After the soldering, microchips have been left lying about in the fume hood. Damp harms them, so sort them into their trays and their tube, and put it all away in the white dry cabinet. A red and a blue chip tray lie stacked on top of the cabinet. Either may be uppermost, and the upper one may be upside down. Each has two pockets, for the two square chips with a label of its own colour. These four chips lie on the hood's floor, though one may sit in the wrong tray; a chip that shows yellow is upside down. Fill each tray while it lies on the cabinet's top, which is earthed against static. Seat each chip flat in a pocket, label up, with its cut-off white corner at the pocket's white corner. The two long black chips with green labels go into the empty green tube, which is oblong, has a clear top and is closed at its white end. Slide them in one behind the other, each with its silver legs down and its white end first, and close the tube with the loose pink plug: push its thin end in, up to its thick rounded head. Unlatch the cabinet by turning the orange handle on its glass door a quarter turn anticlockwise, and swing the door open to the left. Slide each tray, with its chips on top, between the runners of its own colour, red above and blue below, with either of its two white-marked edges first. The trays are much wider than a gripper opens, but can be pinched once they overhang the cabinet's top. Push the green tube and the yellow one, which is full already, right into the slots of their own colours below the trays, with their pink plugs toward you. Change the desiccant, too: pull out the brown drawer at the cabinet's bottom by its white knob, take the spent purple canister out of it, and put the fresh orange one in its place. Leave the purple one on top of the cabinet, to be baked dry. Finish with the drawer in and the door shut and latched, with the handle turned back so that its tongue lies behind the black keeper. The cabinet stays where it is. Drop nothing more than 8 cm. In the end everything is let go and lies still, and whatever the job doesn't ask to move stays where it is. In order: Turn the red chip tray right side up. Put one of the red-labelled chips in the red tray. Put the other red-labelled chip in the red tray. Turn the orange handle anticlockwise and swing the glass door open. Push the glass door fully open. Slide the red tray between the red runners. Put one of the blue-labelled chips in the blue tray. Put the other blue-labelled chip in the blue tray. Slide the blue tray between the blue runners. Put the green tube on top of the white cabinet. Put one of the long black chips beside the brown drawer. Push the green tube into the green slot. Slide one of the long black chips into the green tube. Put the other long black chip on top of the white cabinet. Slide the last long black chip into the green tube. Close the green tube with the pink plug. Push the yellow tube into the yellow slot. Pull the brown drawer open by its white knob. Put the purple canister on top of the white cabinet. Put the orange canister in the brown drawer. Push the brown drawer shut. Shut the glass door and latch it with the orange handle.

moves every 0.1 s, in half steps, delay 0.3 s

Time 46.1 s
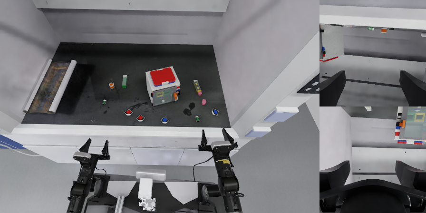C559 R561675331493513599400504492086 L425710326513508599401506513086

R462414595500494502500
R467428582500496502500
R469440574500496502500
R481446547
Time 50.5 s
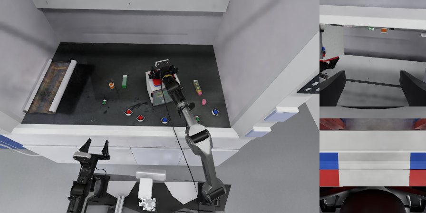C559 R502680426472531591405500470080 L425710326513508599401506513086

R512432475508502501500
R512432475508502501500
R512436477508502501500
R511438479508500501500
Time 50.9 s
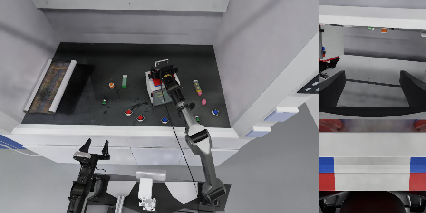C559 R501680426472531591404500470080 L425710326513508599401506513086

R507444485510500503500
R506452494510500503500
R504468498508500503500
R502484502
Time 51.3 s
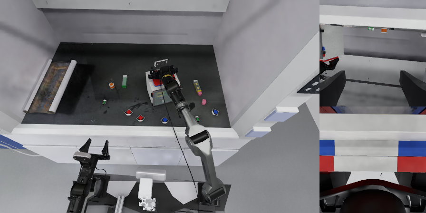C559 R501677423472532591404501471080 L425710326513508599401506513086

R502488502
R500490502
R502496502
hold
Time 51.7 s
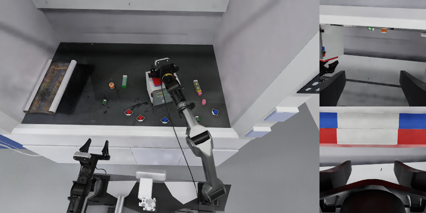C559 R502674423472529591404501471080 L425710326513508599401506513086

hold
hold
hold
hold
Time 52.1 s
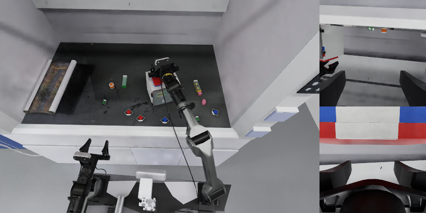C559 R502673423472528592404501471080 L425710326513508599401506513086

hold
R502502504498500500500
R506504506496500500500
R505518510492500499500
R501538512488500497500
R495552512484500495500
R493550511486500497500
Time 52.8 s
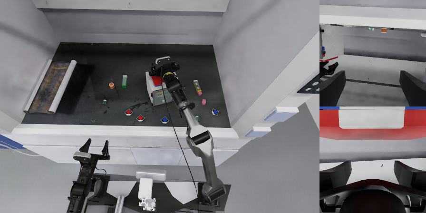C559 R503670423472527592404500471080 L425710326513508599401506513086

R494542506488498497500
R494536504492498499500
R494534504494498498500
R494536504494498498500
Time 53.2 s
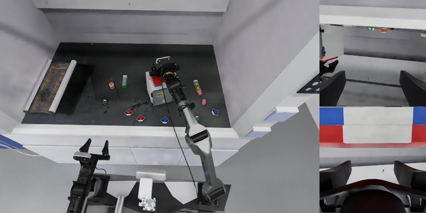C559 R503676425473532591404499472080 L425710326513508599401506513086

R494534504494498498500
R496528502
R496522502
R496518502
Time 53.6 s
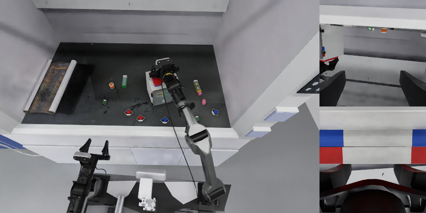C559 R503679425473534590404500471080 L425710326513508599401506513086

R496510500
R496510500
R496510500
R496510500
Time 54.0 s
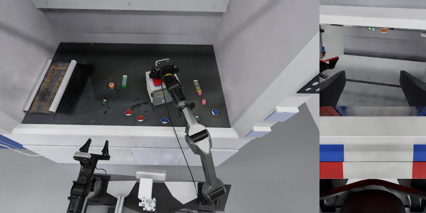C559 R502680425473535590404500471080 L425710326513508599401506513086

R498510500
R498508500
R498508500
R498508500
R498508500
R498506500
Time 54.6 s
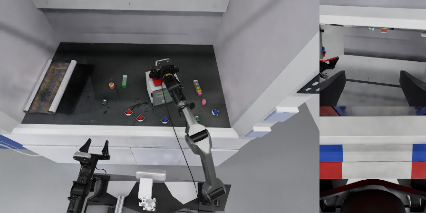C559 R502680425472534590404499471080 L425710326513508599401506513086

R500506500
R500506500
R498506500
R500506500
R500506500
R500506500
R500504500
R500504500
R500504500
R500504500
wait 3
R500504496
R502504494
R503506486
R507508480
R508510473
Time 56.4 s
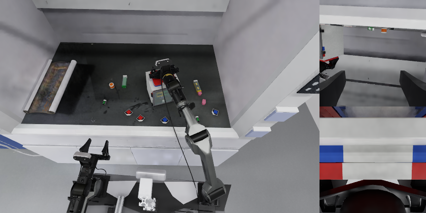C559 R502680425472534590405500470080 L425710326513508599401506513086

R508510471
R506512472
R504514476
R505514480
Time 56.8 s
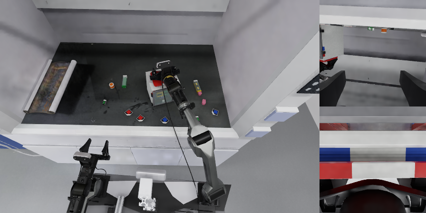C559 R504680421471533590405499470080 L425710326513508599401506513086

R505514482
R505512482
R503512484
R501510488
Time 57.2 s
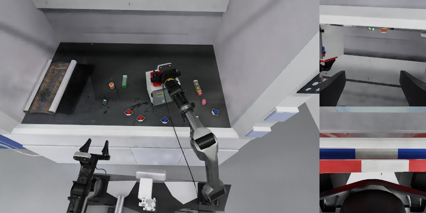C559 R505680418472533590405500470080 L425710326513508599401506513086

R501508492
R500508494
R500508496
R500508498
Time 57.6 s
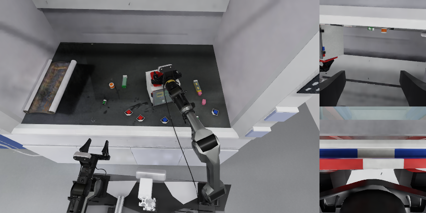C559 R505680416472533590405500470080 L425710326513508599401506513086

R500508498
R500508498
R500508498
R500506498
R500506498
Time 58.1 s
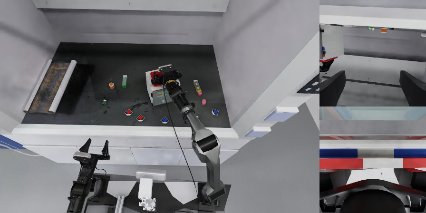C559 R505680416472533590405500470080 L425710326513508599401506513086

R500506498
R500506500
R500506500
R500506500
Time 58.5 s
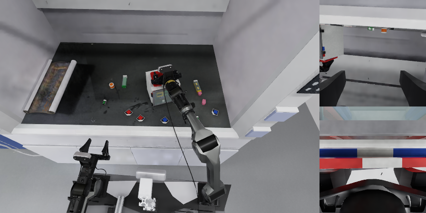C559 R505680415472534590404500470080 L425710326513508599401506513086

R500504500
R500504500
R500504500
R500504500
hold
R500504500
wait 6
R500496502498502498500
R498488504
R497476512496506498500
R491464521498506500500
R490464531500504500500
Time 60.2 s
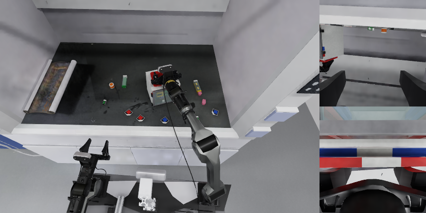C559 R505680415473536590404500472080 L425710326513508599401506513086

R488464537
R492466529508498497500
R494472522508496497500
R497478518508496497500
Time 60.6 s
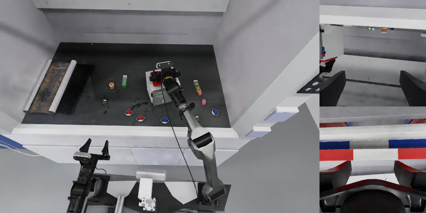C559 R504680419478542588403497477080 L425710326513508599401506513086

R499476514510496499500
R501482510510496499500
R503486510508498499500
R503492510508498499500
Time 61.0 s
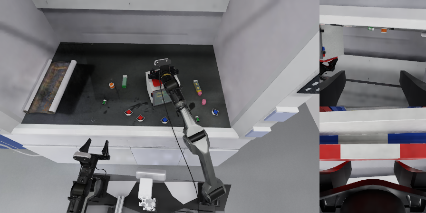C559 R502680422477543587403499475080 L425710326513508599401506513086

R503492510506498500500
R503496510506498500500
R503500510
R505500510
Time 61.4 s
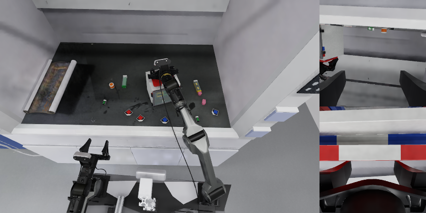C559 R502680422477543588403499475080 L425710326513508599401506513086

R505498508
R505498508
R505498508
R505498508
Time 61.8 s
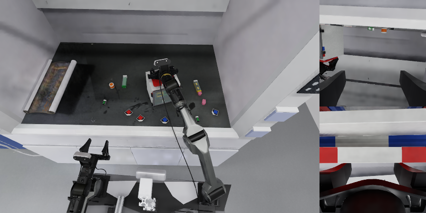C559 R502680422476542588403499474080 L425710326513508599401506513086

R505498508
R504498506
R504498506
R504500506
R504498502
R504498502
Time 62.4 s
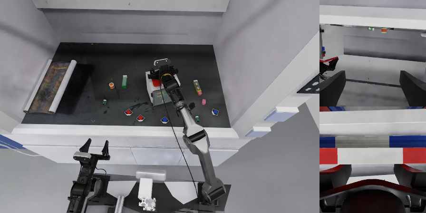C559 R502681423476541588403499474080 L425710326513508599401506513086

R504498502
R504498498498500498500
R506500496
R507502487494500496500
R509504481490500497500
R510506475488500495500
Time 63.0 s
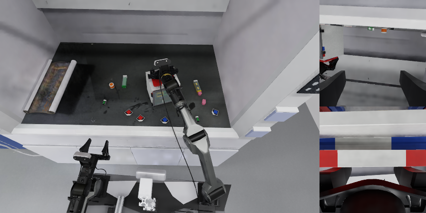C559 R502681423476541588403499474080 L425710326513508599401506513086

R510506469486500495500
R510508469486500495500
R506508470488500495500
R504508474490500495500
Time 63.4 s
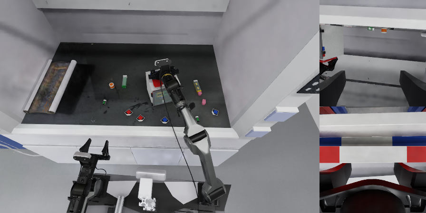C559 R503681421476544587403499474080 L425710326513508599401506513086

R504506474490500497500
R502506474490500497500
R500506476492500497500
R499504480492500497500
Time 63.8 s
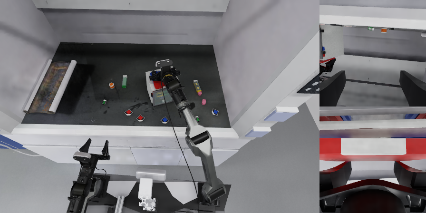C559 R504681418477547585403499474080 L425710326513508599401506513086

R497500482494500496500
R497500484494498496500
R497502486494498496500
R495502486496498496500
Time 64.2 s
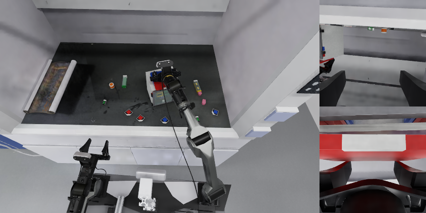C559 R505681416477549584403499475080 L425710326513508599401506513086

R495500488
R495500488
R495500488
R495500490
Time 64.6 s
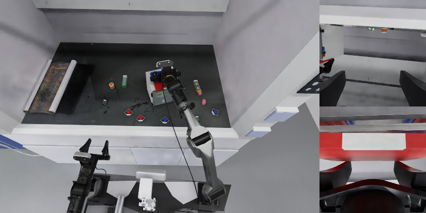C559 R505681416477549584403499475080 L425710326513508599401506513086

R495500492
R494500494
R496500496
hold
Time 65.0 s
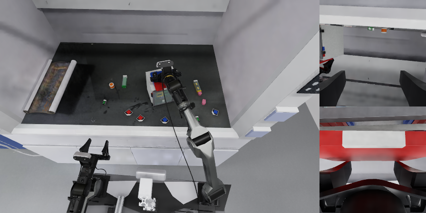C559 R506681415478551583403499475080 L425710326513508599401506513086

hold
R498492500502500500500
R498482502506500500500
R502460498512498499500
R504438494518496499500
R512420477525490490500
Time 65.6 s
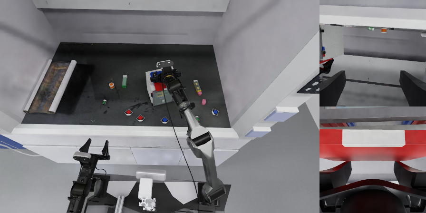C559 R506681415478552583403499475080 L425710326513508599401506513086

R521400460531484486500
R529390450537478479500
R535384450543476477500
R537392453545476477500
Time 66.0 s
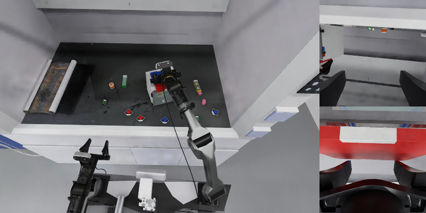C559 R506679410477552582405507469080 L425710326513508599401506513086

R537402459547478479500
R534418464547480479461
R532428468547480479461
R526438472547482477462
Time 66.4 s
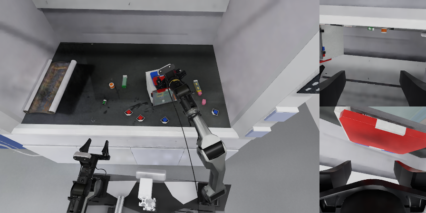C559 R512670400473546584414528457080 L425710326513508599401506513086

R524444476547484477481
R521450479547486479493
R521456481547486479500
R517462483547488479500
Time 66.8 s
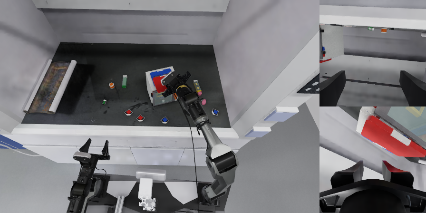C559 R516668393469539587429551452028 L425710326513508599401506513086

R517466485547490479500
R513472487547492479500
R513476487549494479500
R509480489549496479500
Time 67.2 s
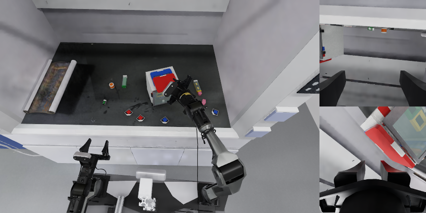C559 R518671387466532588447571454028 L425710326513508599401506513086

R505484490549498477500
R502486494548500475500
R500490496547504477500
R498492502547506477500
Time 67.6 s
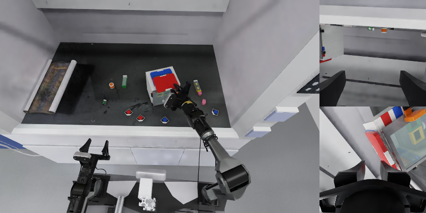C559 R520676383464523590465586464028 L425710326513508599401506513086

R496492506545508477500
R501482510535510488500
R499488518530510492500
R499492520526510494500
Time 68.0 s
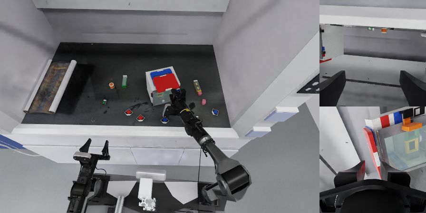C559 R517681380464514592485597480028 L425710326513508599401506513086

R497494522524510494500
R499492520522510497500
R501488520522510499500
R501486520520510501500
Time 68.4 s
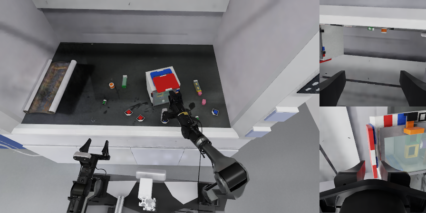C559 R515684380466510594496599488028 L425710326513508599401506513086

R501484520520510501500
R501484520520510501500
R505480518518508503500
R507478516516508505500
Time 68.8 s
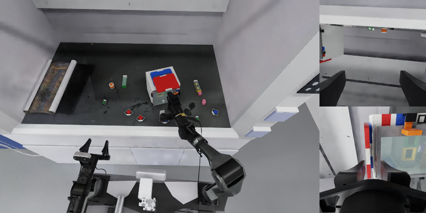C559 R514686381468508594501600492028 L425710326513508599401506513086

R509474513515508507500
R509472513515506509500
R511472515513506509500
R511472515513506509500
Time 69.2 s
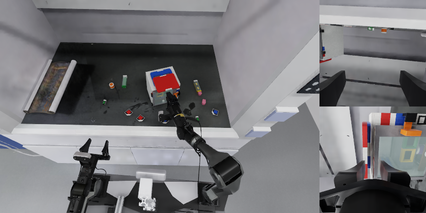C559 R513687381468507595504600494028 L425710326513508599401506513086

R511474513513506509500
R509472509513506507500
R507476508508504505500
R504482504506502504500
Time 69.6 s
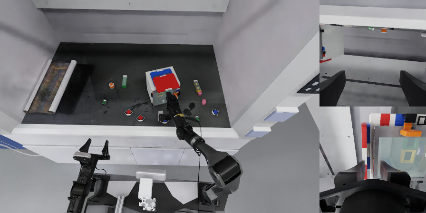C559 R513687382470505595502600496028 L425710326513508599401506513086

R502492502
hold
hold
hold
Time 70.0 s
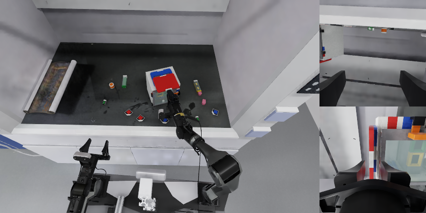C559 R514684383471500596500600500028 L425710326513508599401506513086

hold
R496500504
R495500508
R491498519
R492498525
R493500520
